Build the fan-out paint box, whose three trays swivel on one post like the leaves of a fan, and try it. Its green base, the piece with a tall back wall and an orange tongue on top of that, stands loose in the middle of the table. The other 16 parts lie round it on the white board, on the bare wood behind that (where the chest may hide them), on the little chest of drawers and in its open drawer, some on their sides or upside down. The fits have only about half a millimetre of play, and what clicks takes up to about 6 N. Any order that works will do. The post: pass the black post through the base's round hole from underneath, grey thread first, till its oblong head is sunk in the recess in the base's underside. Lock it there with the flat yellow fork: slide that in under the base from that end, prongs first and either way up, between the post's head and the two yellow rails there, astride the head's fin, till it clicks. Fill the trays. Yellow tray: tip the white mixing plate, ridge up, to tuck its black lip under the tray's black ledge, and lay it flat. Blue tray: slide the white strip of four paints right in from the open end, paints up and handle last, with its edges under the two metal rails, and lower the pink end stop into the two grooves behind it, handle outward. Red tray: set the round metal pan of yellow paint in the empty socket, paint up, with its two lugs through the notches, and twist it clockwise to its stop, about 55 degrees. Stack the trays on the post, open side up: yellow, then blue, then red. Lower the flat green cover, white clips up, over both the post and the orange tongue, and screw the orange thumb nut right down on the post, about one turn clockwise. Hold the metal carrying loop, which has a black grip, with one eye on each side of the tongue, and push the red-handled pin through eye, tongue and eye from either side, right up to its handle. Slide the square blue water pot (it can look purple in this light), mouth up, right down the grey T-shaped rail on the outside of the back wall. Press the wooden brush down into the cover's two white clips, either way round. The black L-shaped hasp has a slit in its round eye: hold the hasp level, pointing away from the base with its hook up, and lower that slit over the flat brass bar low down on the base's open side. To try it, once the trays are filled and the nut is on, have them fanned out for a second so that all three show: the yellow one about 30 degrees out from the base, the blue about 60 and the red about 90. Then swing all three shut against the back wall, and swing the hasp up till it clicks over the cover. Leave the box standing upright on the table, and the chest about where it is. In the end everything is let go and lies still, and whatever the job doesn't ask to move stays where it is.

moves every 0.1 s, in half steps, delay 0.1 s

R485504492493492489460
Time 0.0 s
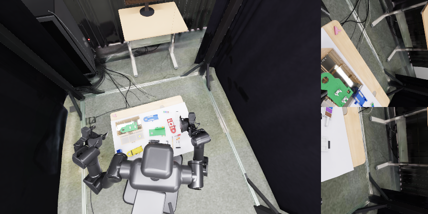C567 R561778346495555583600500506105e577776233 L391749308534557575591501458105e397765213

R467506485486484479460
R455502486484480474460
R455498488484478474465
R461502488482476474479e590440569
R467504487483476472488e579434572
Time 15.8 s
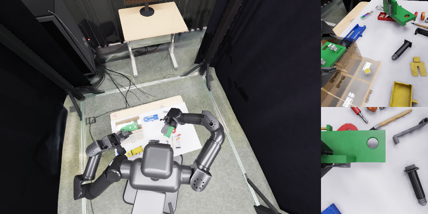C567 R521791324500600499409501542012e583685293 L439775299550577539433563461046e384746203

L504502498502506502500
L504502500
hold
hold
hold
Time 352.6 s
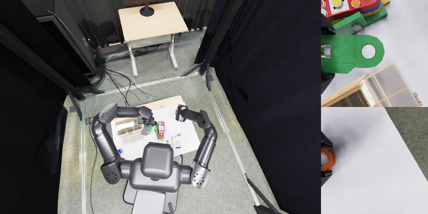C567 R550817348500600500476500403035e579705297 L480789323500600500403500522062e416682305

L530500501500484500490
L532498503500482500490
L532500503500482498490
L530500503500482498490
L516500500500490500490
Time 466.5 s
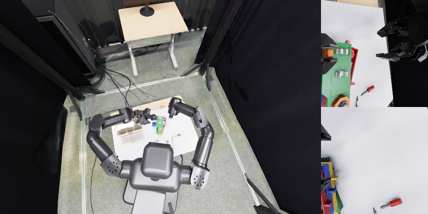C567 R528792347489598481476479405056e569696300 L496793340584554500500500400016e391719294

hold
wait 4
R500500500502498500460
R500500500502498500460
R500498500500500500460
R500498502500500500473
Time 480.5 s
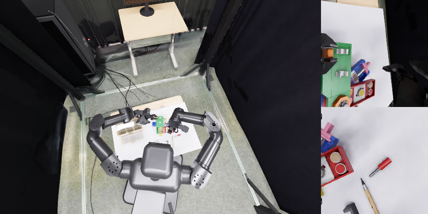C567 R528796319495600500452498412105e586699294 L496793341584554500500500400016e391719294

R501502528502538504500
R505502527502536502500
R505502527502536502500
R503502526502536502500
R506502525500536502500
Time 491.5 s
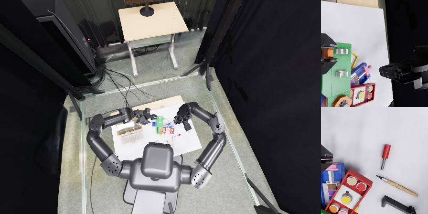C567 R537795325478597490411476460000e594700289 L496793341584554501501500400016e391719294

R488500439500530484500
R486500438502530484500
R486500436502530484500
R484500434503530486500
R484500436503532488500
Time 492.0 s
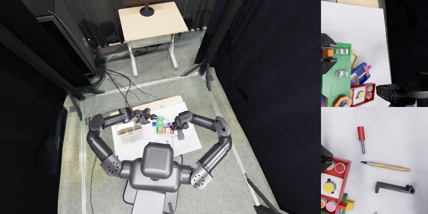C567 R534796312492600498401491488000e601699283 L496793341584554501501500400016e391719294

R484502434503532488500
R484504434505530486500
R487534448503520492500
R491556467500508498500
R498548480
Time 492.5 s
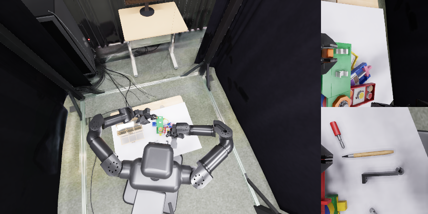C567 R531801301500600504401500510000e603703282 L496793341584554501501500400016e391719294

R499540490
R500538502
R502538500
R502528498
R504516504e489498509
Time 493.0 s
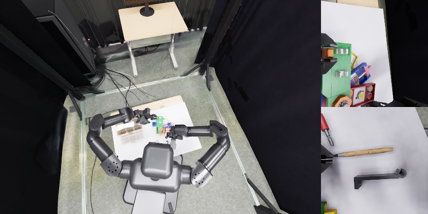C567 R531809301500600503401500510000e601707284 L496793341584554501501500400016e391719294

R503506512498496500500e489490509
R504500517498494498500
R503498514
R503498514502494500500
R503498514502490500500
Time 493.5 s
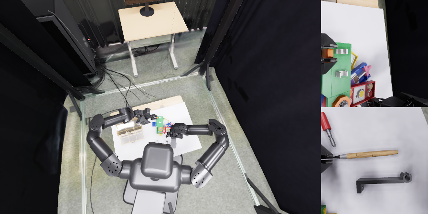C567 R531810303500600502400500506000e599706285 L496793341584554501501500400016e391719294

R504500517500490500500
R503500510
R503500506
hold
hold
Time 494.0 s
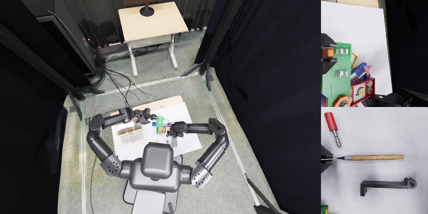C567 R532810305500600502400500502000e599705286 L496793341584554501501500400016e391719294

R500500498
R500500496
R500500496
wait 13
R503500514504486500500
R505500531508472501500
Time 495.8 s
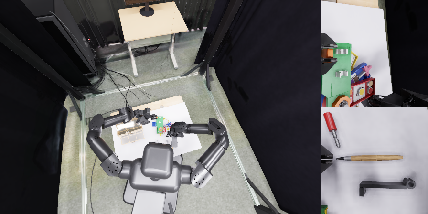C567 R532810305500600503400500497000e598704286 L496793341584554501501500400016e391719294

R506498541510466501500
R506496545510466501500
R504496545508466501500
R502498546508466501500
R500498546508466501500
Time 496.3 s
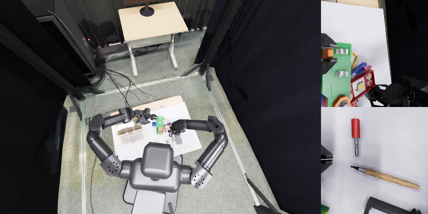C567 R533810314496599509406500466000e594701289 L496793341584554501501500400016e391719294

R498496544506466503500
R494496544506466503500
R492496545506466501500
R486496545504464500500
R484494545502464500500
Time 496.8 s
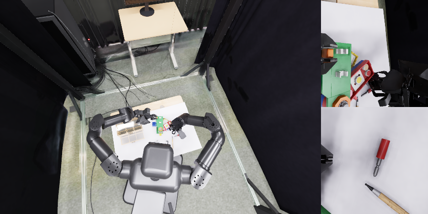C567 R532811324491599511422500438000e587698293 L496793341584554501501500400016e391719294

R480494542502466500500
R478494542502466500500
R474494540502464500500
R472494537502464500500
R470494535502466500500
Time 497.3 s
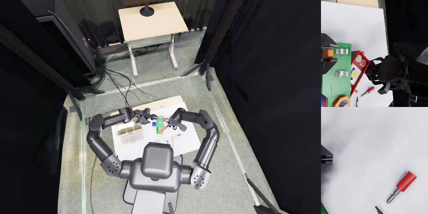C567 R527810333488599508446500416000e578697297 L496793341584554501501500400016e391719294

R471496533500466500500
R471498531500464500500
R469498529502464500500
R467498525502466500500
R468498521500468500500
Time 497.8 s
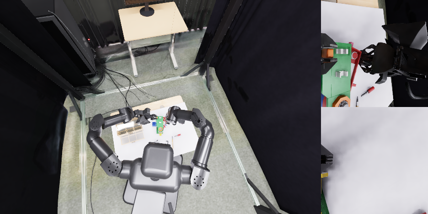C567 R519810339486599503476500403000e569696300 L496793341584554501501500400016e391719294

R479498514500480500500
R483498510502484500500e496512502
R483498510500482500500e500516502
R482498504498490502500
R482500502500492502500
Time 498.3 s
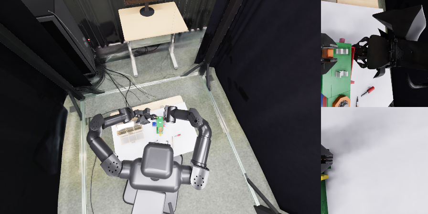C567 R515810342486599501492500400000e565697301 L496793341584554501501500400016e391719294

R482500502500488502500
R484500500500488500500
R488500503500490500500e502518502
R483500504500488500500e504520500
R482500500498492502500
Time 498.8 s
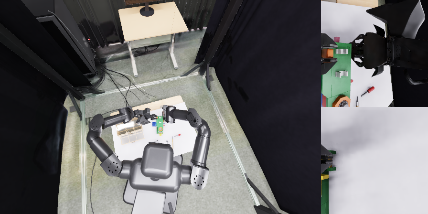C567 R513810344486599501502501400000e564698301 L496793341584554501501500400016e391719294

R488500497
R492500497
R492500497
R492500497
R494500497
R494500497
R494500497
R494500497
R494500497
R496500498
R496498498
R496498500
R496498500
R496498500
R496500500
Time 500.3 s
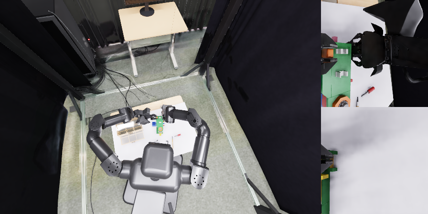C567 R512810344486599500503500400000e565698301 L496793341584554501501500400016e391719294

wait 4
R508476499
R518452498
R517426494500510500500
R515414489500520496500
R510436479501528494500
R507462473501534492500
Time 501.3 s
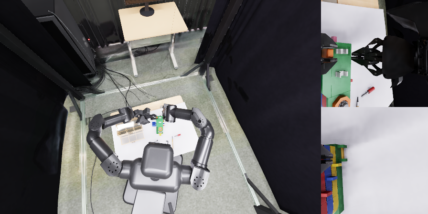C567 R512795339486599499492498400000e568692299 L495793341584554501501500400016e391719294

R508484463497536492500
R506488460497534492500e510518501
R507492450497534492500e514524501
R503494444497536494500
R506494436497526492500
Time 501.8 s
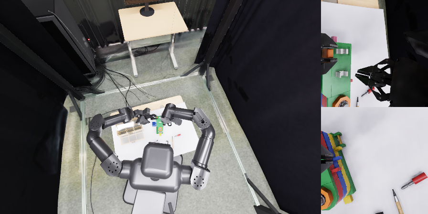C567 R511792327492600501460497408000e570692299 L495793341584554501501500400016e391719294

R509496433497518490500
R510496435499514490500
R512506439501500488500
R514518437499486488500
R510522437499482490500
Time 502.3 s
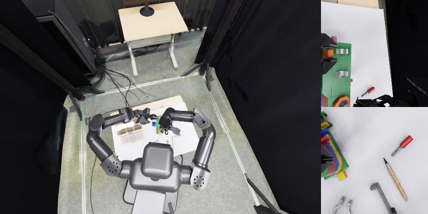C567 R511793310499600500456500410000e570693299 L495793341584554501501500400016e391719294

R510530441499474490500
R510536443499470490500
R512526461499480492500e491530505
R513522469499480494500e495532506
R507522473499478494500
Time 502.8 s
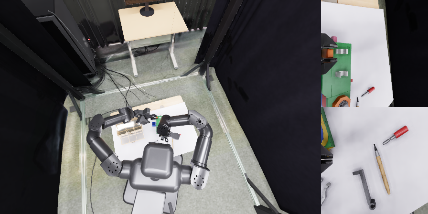C567 R511799299504600501475502403000e566697301 L495793341584554501501500400016e391719294

R507520469497478494500
R508512483498486496500
R509510487498490496500e502526502
R509510489498488496500e502528502
R507512487498490496500
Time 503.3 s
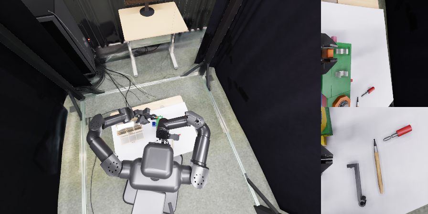C567 R511802293507600500489501401000e564701301 L495793341584554501501500400016e391719294

R507510489500490496500
R509510489500490496500
R511510489498490496500
R511510491498490496500
R510506497500494496500
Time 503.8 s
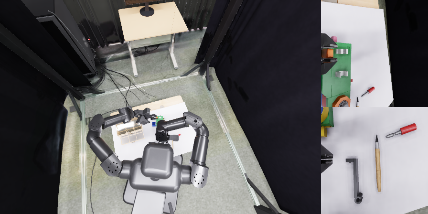C567 R510804290508600500497500400000e563704302 L495793341584554501501500400016e391719294

R510502499
R512502503e506508499
R512502503e508508499
R510502503
R510502505
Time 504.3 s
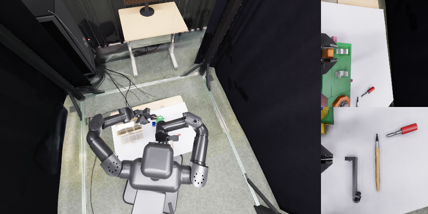C567 R510804289508600500498500400000e563706302 L495793341584554501501500400016e391719294

R512502505
R512500505
R512500505
R510500505
R510502505
R512502505
R512500505
R526518505500502498521
R536532505502502498521
R540536500500502496517
R530532499498500496505
R522528500
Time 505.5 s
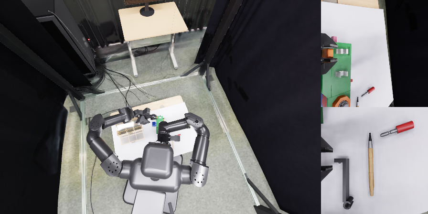C567 R514810290507600500497501400020e566709301 L495793341584554501501500400016e391719294

R520524500
R520520502
R516518502
R514518503
R514518503
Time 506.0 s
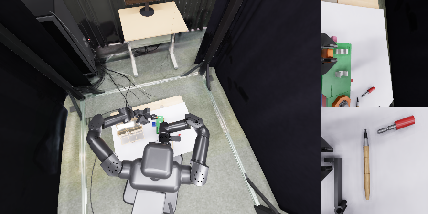C567 R516814290508600500497500400020e567713300 L495793341584554501501500400016e391719294

R514518501
R512512501
R512506501
R512504503
R512504503
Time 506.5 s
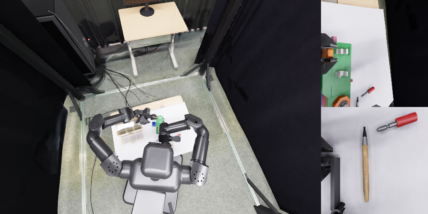C567 R516816290508600500497500400020e567714300 L495793341584554501501500400016e391719294

R512504503
R512502503
R512502503
R510502503
R510502503
R510502503
R510500501
R510500501
R506500503
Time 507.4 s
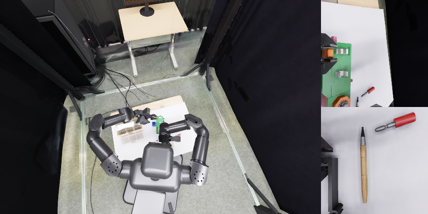C567 R517817290508600500497500400020e567714300 L495793341584554501501500400016e391719294

R506500503
R506500501
R504500502
R504500502
R506500503
R506500501
R506500501
R504500500
R504500502
R506500503502500500480
R506500501502500500480
R504500500500500498488
R504500500500500498494
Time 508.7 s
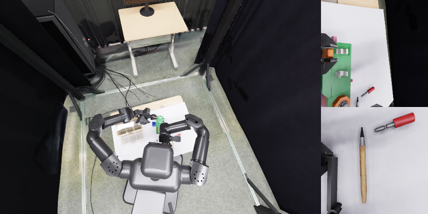C567 R517817290508600500497501400007e567714300 L495793341584554501501500400016e391719294

R504500502500500498494
R506500503500500498494
R506500501
R504500500
R504500500
R504500502
R506500503
R506500503
R504500500
R504500500
R506500501
R506500503
R504500502
R504500502
R506500503
R506472505502506500494
R507444507504510500494
R508452519510520503494
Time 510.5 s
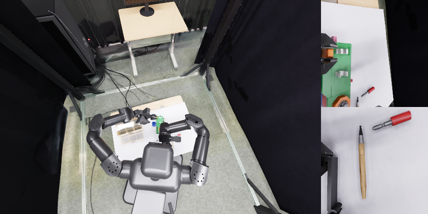C567 R517812289509600500493500400007e569713300 L495793341584554501501500400016e391719294

R512476525514530503494
R518492522514534503494
R518496520512532503494
R518496518512532503494
R518496520512534503494
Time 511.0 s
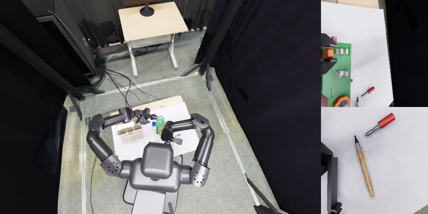C567 R519809295506599510465511407007e577709298 L495793341584554501501500400016e391719294

R520496518512534505494
R518498518511532507494
R519500514509532507494
R519498512509534507494
R519498514511532509494
